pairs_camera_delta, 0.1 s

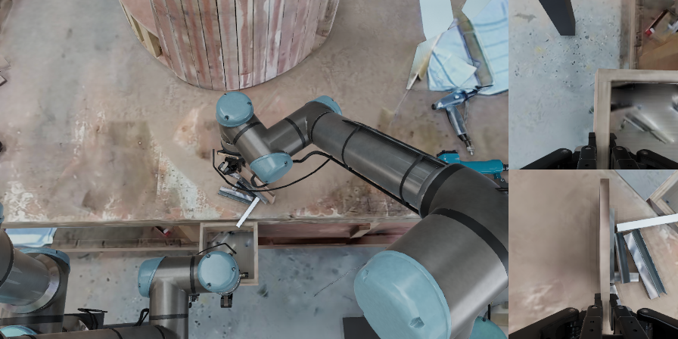R -40 -9 1018, 0 37 93, -70 66 -27, 10. L -69 302 982, 0 35 94, -2 -94 35, 14. Camera 1003, 0 -37 -93

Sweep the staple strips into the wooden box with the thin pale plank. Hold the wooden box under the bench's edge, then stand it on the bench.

R: position x=-2 y=+2 z=-2 rotation rx=+0.2 ry=-0.1 rz=+0.1 grip=-10 | L: position x=+0 y=+0 z=+0 grip=-13
